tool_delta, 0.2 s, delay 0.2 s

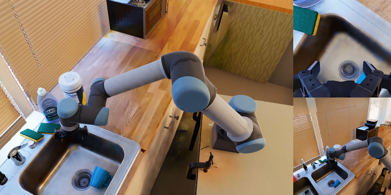R -353 959 575, -19 97 11, 96 16 22, 85. Camera 1268, 0 75 66, 100 0 0

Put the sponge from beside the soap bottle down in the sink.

R531468500515520453501
